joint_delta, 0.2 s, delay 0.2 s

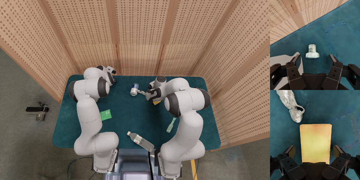R joints 11 22 2 -137 -2 158 -65, 481 -133 29, -1 0 -100, 57 -82 -1, 85. L joints 14 35 -11 -118 -24 168 12, 640 292 29, 28 -17 -94, -46 -89 2, 61. Camera -134 34 1268, 49 2 -87, 7 -100 2

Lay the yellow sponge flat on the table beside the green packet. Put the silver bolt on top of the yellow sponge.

R499518498506494520497456 L498518499515500517491458
